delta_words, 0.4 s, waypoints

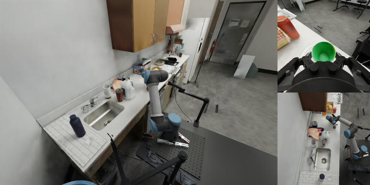R 218 753 1380, 69 71 12, 16 1 -99, 85. Camera 984, 0 57 82, 100 0 0

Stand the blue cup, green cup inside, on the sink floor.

R left 1 up 19 near 2 tipaway 0 close 49
